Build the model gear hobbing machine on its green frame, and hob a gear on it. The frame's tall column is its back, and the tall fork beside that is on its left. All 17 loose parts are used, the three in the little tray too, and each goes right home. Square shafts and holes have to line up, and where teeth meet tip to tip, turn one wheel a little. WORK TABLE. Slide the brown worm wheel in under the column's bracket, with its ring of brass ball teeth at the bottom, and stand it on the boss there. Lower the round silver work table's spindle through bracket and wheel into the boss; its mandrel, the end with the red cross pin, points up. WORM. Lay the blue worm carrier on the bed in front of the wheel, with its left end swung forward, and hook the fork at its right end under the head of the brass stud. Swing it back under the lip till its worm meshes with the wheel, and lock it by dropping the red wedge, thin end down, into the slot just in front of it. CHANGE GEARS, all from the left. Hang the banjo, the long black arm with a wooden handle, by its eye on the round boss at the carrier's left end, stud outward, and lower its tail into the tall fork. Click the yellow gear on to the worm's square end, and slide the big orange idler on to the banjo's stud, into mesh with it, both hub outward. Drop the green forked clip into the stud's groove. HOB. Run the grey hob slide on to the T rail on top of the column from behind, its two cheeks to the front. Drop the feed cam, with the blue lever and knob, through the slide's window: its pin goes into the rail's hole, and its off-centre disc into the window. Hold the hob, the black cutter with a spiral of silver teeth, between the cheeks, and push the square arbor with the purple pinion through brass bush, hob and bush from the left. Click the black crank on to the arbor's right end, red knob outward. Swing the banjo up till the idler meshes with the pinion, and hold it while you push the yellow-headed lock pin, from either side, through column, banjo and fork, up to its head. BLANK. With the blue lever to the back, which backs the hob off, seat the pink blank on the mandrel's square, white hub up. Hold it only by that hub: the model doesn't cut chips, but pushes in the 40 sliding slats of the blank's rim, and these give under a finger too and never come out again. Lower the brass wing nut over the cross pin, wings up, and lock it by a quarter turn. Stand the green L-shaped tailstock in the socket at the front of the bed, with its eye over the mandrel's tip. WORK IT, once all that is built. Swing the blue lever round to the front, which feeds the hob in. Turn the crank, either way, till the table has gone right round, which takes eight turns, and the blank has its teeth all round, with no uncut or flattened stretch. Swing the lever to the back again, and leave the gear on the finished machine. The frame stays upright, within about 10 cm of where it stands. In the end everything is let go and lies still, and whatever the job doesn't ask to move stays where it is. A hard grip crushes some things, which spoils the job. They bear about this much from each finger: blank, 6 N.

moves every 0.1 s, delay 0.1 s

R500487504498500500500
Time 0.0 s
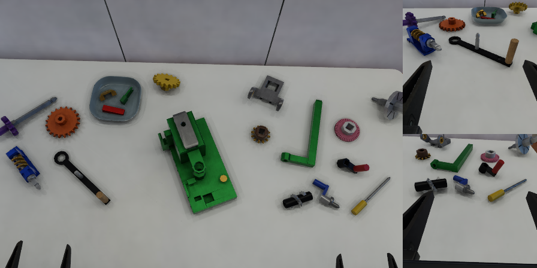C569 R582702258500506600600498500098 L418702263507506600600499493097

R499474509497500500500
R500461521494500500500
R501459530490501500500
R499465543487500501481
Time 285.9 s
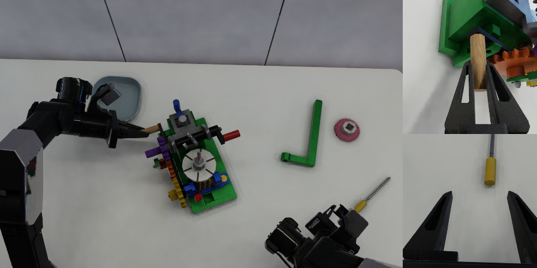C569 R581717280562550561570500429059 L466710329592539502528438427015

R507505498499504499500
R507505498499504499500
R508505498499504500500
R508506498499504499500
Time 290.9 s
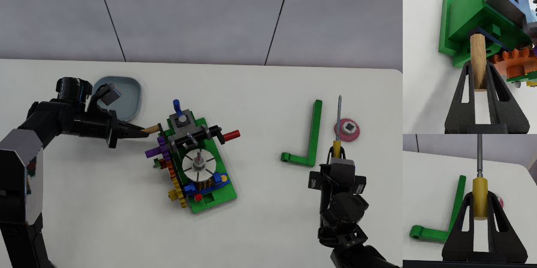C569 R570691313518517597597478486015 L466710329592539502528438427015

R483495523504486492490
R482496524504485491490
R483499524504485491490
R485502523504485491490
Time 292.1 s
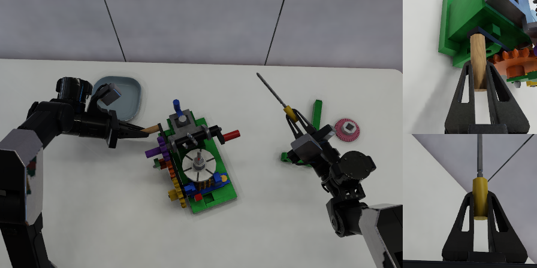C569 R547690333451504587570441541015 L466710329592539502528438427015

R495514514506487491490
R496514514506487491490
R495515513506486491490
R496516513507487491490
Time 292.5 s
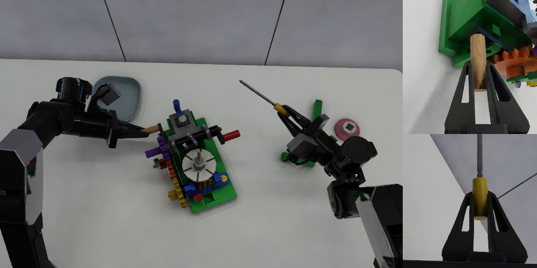C569 R543693337434503575551428548015 L466710329592539502528438427015

R496518512507487491490
R496519512507486491490
R496519512507486491490
R495518512507487492490
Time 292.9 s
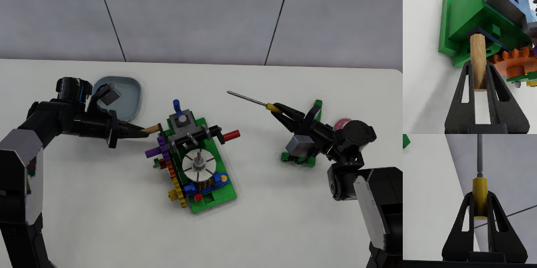C569 R540698340420504559530417547015 L466710329592539502528438427015

R494517512508487492490
R492516512509486493490
R491516513509486493490
R489515512509486494490
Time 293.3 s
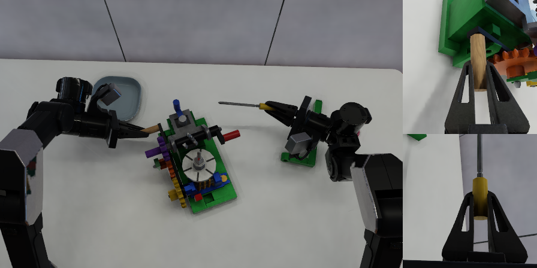C569 R536702343410507543511408538015 L466710329592539502528438427015

R488514510509485495490
R486513507510485496490
R486512506508487498490
R489510503505491499490
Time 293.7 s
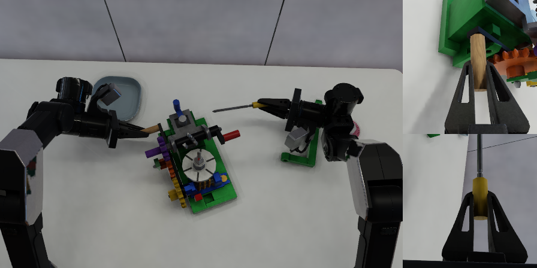C569 R533706347404508525498403525015 L466710329592539502528438427015

R489509501503494499490
R490507498502496500490
R489504497502496500490
R490504497502496500490
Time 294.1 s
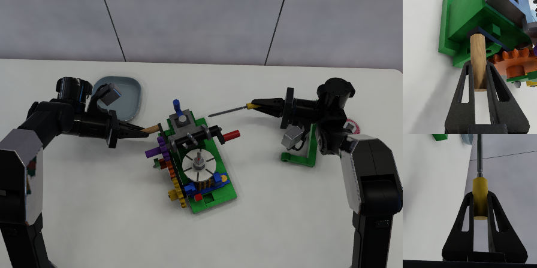C569 R530709347402508519495402520015 L466710329592539502528438427015

R490503497502496500490
R490503497502497500490
R492503498
R495501498
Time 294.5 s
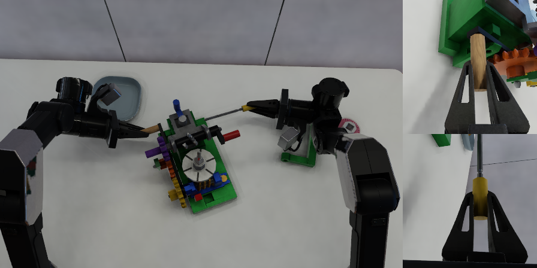C569 R527710346402508516495402518015 L466710329592539502528438427015

R497500499
R498500499
R498499499
R498499499
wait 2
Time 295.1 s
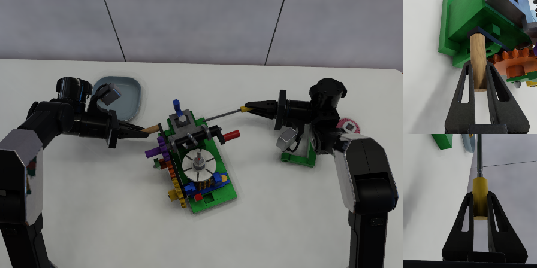C569 R526710346401508515494402518015 L466710329592539502528438427015

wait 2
R498500499500499500490
R496500499500498500490
R495500498500497501490
R494500498499497501490
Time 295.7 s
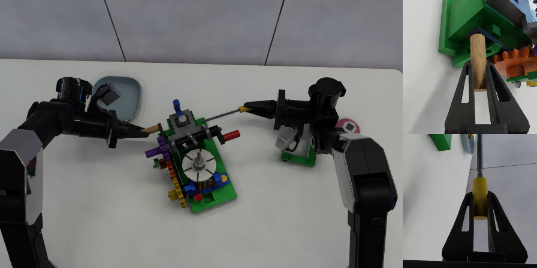C569 R525710346401508514494402516015 L466710329592539502528438427015

R496502498
R498501499
hold
hold
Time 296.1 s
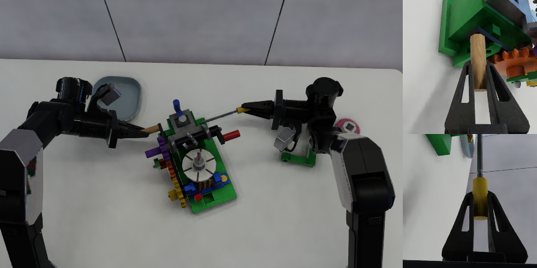C569 R524710345401507512495401516015 L466710329592539502528438427015

hold
R499501499
R497500499
R496501498
R495501498
R495500498
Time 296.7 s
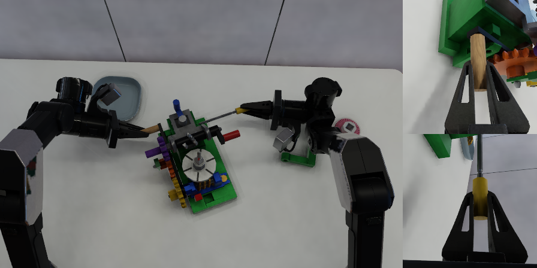C569 R523710345401507511495402517015 L466710329592539502528438427015

R495500498
R495500498
R495500498
R496500498
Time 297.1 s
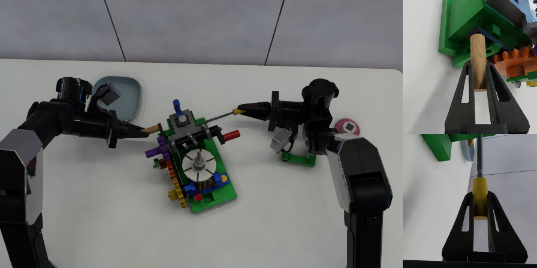C569 R521710344401507511495402517015 L466710329592539502528438427015

R497500499
R499499499
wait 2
R496499498
R492499497
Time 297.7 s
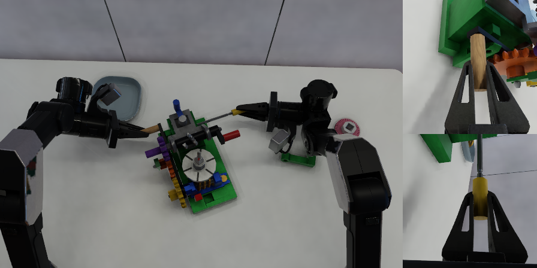C569 R521710344401507511495402517015 L466710329592539502528438427015

R489499495
R489499495
R490499495
R490498495
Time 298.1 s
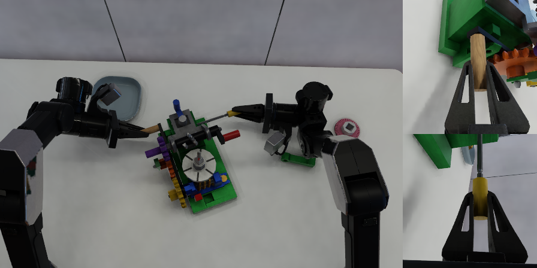C569 R518710343401507511495402517015 L466710329592539502528438427015

R492498496
R492499496
R492499496
R492499496
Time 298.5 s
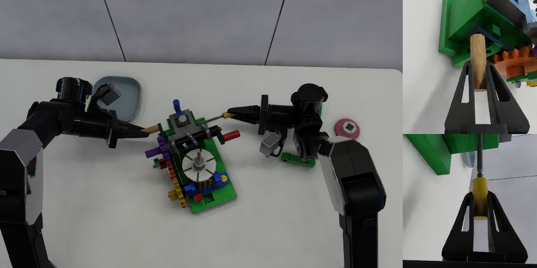C569 R515710342401507511495402517015 L466710329592539502528438427015

R495499497
R496499498
R496499498
R496499498
R496499498
R497499498
